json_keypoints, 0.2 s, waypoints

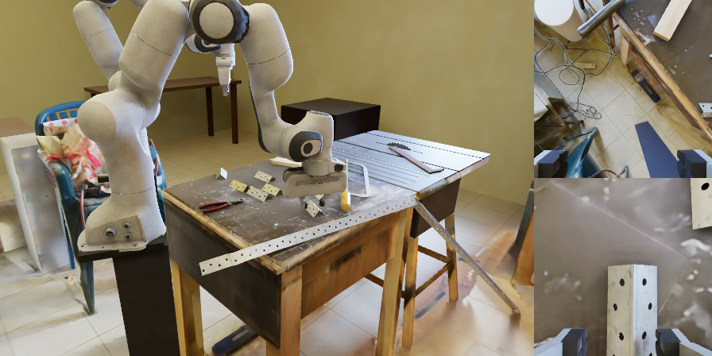R 516 -303 31, -1 1 -100, 100 -2 -1, 47. L 404 369 290, 0 0 -100, -28 -96 0, 77. Camera 42 -1251 521, 30 88 -36, 95 -32 0
{"right": {"points": [517.8, -304.6, 150.8, 482.6, -302.2, 31.3, 549.7, -303.6, 30.4]}, "left": {"points": [404.0, 369.3, 410.3, 390.5, 323.0, 290.3, 417.1, 415.8, 290.4]}}

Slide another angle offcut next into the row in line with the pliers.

{"right": {"points": [525.2, -302.1, 139.1, 491.1, -300.9, 19.3, 558.6, -302.4, 19.0]}, "left": {"points": [404.1, 369.2, 410.4, 390.4, 322.2, 290.4, 417.4, 416.4, 290.4]}}
